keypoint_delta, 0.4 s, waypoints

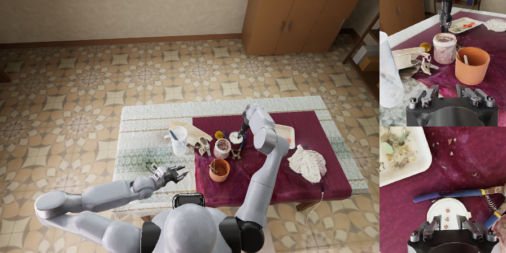R 323 1241 744, -11 99 6, -51 -1 -86, 31. L -27 1133 465, 64 57 51, 62 0 -78, 35. Camera 1281, 0 83 55, 100 0 0

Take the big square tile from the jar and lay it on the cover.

R462423480495501501530503479 L500500500503500496497500503
